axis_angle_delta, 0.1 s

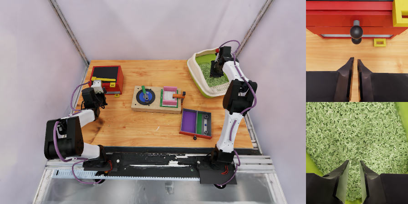R 550 -375 79, 55 -8 -83, -13 -99 1, 18. L 372 349 71, 86 4 -50, 4 -100 0, 7. Camera -115 11 854, 50 2 -86, 2 -100 -2

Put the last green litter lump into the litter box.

right position: 0.0 -0.1 0.7; rotation: 0.37 -0.92 -0.11 0.9; gripper: 0.0
left position: 0.0 0.0 0.0; rotation: -0.29 -0.93 0.24 0.1
